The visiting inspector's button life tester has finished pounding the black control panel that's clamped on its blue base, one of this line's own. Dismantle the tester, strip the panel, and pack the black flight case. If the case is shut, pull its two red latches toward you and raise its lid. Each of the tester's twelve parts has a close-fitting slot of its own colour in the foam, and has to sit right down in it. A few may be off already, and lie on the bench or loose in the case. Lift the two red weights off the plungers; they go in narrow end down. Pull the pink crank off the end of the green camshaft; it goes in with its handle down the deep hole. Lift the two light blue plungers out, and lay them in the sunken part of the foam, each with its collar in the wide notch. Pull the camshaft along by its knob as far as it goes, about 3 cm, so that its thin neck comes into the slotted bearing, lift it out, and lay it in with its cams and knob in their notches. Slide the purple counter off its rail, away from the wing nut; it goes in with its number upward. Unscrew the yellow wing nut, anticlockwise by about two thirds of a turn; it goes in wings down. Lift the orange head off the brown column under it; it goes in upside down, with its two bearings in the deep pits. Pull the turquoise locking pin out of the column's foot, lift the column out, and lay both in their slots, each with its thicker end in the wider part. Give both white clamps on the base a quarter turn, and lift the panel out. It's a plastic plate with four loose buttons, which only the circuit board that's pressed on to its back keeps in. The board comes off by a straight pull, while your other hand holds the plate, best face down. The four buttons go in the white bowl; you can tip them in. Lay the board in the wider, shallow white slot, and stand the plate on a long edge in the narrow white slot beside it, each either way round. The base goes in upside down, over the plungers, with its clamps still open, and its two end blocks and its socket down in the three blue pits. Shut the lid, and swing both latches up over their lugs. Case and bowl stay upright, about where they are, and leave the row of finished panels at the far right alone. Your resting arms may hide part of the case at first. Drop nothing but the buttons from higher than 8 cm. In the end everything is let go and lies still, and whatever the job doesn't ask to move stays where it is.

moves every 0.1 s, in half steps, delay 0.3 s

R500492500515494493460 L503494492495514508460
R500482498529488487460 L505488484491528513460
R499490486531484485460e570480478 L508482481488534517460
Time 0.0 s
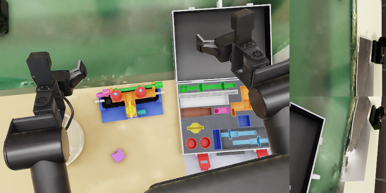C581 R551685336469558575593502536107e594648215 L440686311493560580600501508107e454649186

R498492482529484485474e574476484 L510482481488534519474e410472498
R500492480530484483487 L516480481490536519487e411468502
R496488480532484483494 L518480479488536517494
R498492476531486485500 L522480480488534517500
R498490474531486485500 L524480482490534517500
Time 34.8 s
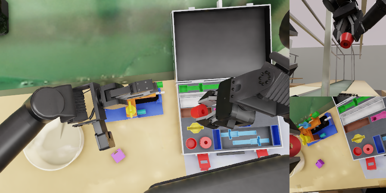C581 R534648266463593492480483404035e623595280 L507657286594474521525597506043e415623223

R507566466496506474490
R507568466494506475490
R507570468496506476490
R509572469496506476490
R507572466496506476490
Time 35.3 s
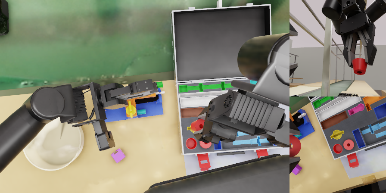C581 R536664259484598491470487405035e614599284 L507657286594474521525597506043e415623223

R506544478497504484490
R506546480497502486490
R505562484498506480490
R506570478496506478490
R504546482497504486490
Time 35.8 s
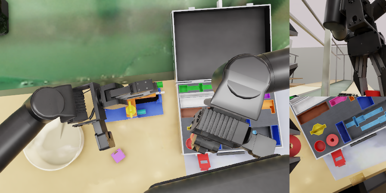C581 R537678254500600490464491407035e605607285 L507657286594474521525597506043e415623223

R503538488499502488490
R503538492499502488490
R503536490499502488490
R503530492501502490490
R503524492501502492490
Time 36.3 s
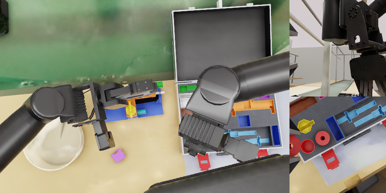C581 R538691251515598488459495409035e597613285 L507657286594474521525597506043e415623223

R503520494499502494490
R502518496
R500516496500500496490
R501516494501500494490
R501516494499502494490
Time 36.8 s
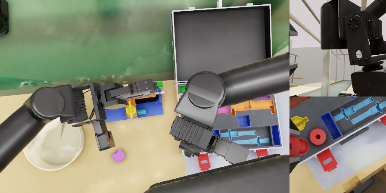C581 R538696250519597488457497410035e594616284 L507657286594474521525597506043e415623223

R502510496
R502504498
hold
hold
hold
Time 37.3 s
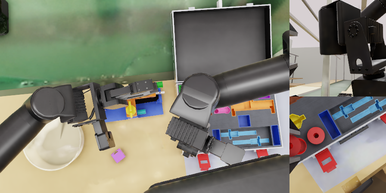C581 R539698250522597488456499410035e592618283 L507657286594474521525597506043e415623223

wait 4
R500514498
R500524498
R502524498
R502520498500498500490
R500516500
R500514500
R500508500
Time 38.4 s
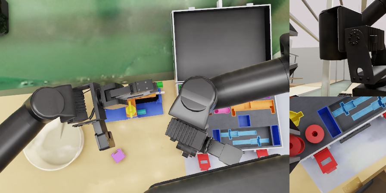C581 R539703249522597487456498410035e591619282 L507657286594474521525597506043e415623223

R500508500
R500508500
R500508500
R500508500
R500506502
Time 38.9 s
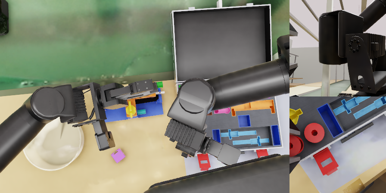C581 R538706249523597487456498410035e590620282 L507657286594474521525597506043e415623223

hold
hold
hold
R500506500
R502510500
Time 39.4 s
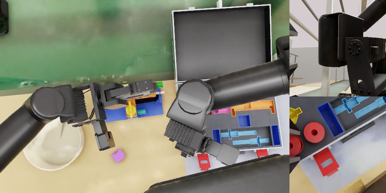C581 R538707249523597487456498410035e589621282 L507657286594474521525597506043e415623223

R502508500
hold
R500500500500498500514
R500500500500498500512
R500500500500500500510
hold
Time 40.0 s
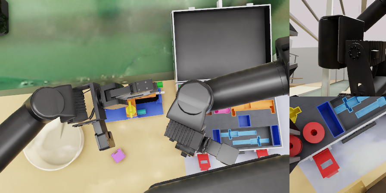C581 R539708249523597487457498410036e589621281 L507657286594474521525597506043e415623223

hold
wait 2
R500480500
R500460500
R500430504
R497410506
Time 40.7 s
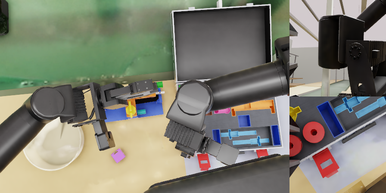C581 R539707248523596487457498410046e590620282 L507657286594474521525597506043e415623223

R495442508
R497482508
R502498504
hold
hold
